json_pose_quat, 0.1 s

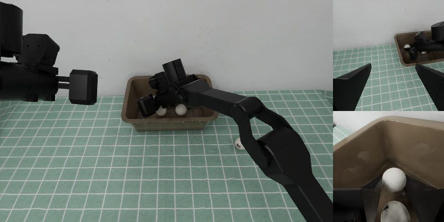R 573 79 35, 50 61 -62, 66 -73 -18, 37. L 382 232 270, 73 -13 -67, -16 -99 1, 83. Camera 25 15 559, 69 2 -73, -1 -100 -3
{"right": {"position": [0.573, 0.079, 0.035], "rotation": [0.231, -0.853, -0.287, -0.369], "gripper": 0.037}, "left": {"position": [0.382, 0.232, 0.270], "rotation": [0.038, 0.911, -0.074, 0.404], "gripper": 0.083}}

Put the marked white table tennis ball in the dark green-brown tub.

{"right": {"position": [0.573, 0.078, 0.029], "rotation": [0.231, -0.852, -0.287, -0.371], "gripper": 0.032}, "left": {"position": [0.381, 0.232, 0.270]}}
